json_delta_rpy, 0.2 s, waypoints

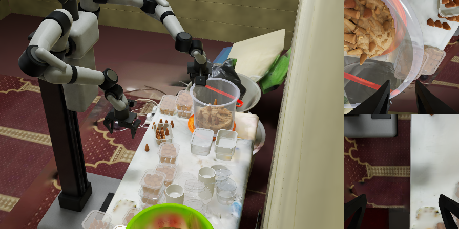R 267 -215 167, -4 -1 -100, 100 -1 -4, 89. L 483 122 237, -14 13 -98, -95 -31 9, 31. Camera 846 -1446 1274, -23 76 -60, 96 29 0

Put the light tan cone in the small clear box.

{"right": {"position": {"x": 0.2, "y": 0.0, "z": 0.1}}, "left": {"position": {"x": 42.8, "y": 37.0, "z": -6.9}, "rotation": {"roll": 0.4, "pitch": -0.8, "yaw": 6.2}, "grip": 0.36}}
